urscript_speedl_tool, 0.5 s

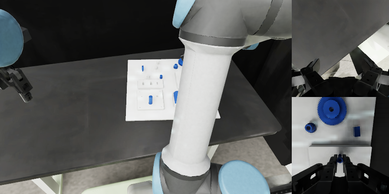R 216 649 748, 0 100 -1, 100 0 3, 11. L -338 401 371, -1 100 0, 87 1 -49, 85. Camera 703, 0 75 66, 100 0 0

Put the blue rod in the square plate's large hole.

speedl(in_tool([-0.017, -0.025, -0.034, 0.00, 0.00, 0.00]), a=5) # right
rq_move(254) # right
speedl(in_tool([0.000, 0.000, 0.000, 0.00, 0.00, 0.00]), a=5) # left
rq_move(0) # left
